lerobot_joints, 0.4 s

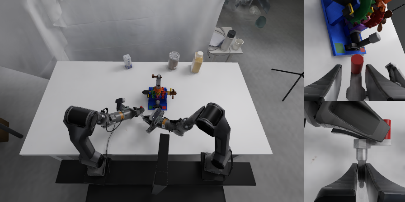R joints 67 114 -32 -9 -49 9, 244 54 53, 46 77 -45, 83 -55 -10, 9. L joints -15 99 -22 49 -54 -68, 287 87 77, 50 -76 -42, -32 -61 72, 28. Camera -173 38 927, 52 -2 -85, -1 -100 2
{"right_j1.pos": 66.9, "right_j2.pos": 114.4, "right_j3.pos": -32.1, "right_j4.pos": -8.6, "right_j5.pos": -48.8, "right_j6.pos": 9.1, "right_grip.pos": 9, "left_j1.pos": -15.0, "left_j2.pos": 98.5, "left_j3.pos": -22.1, "left_j4.pos": 49.4, "left_j5.pos": -53.8, "left_j6.pos": -68.4, "left_grip.pos": 26}

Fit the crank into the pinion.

{"right_j1.pos": 66.9, "right_j2.pos": 114.4, "right_j3.pos": -32.1, "right_j4.pos": -8.6, "right_j5.pos": -48.8, "right_j6.pos": 9.1, "right_grip.pos": 0, "left_j1.pos": -16.3, "left_j2.pos": 99.6, "left_j3.pos": -23.3, "left_j4.pos": 48.6, "left_j5.pos": -53.7, "left_j6.pos": -67.5, "left_grip.pos": 25}
